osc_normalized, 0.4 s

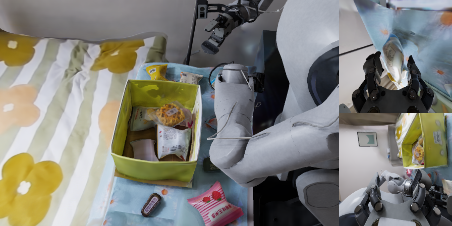R 293 -245 259, 60 79 -15, -4 -16 -99, 93. L 202 -255 61, 3 -69 -73, -2 72 -69, 66. Camera 280 610 923, 10 -63 -77, -99 -15 0

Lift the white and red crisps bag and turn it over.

[0.002, -0.002, 0.001, 0.000, 0.000, 0.000, -0.53, -0.013, 0.059, 0.054, 0.013, 0.010, 0.000, -0.42]
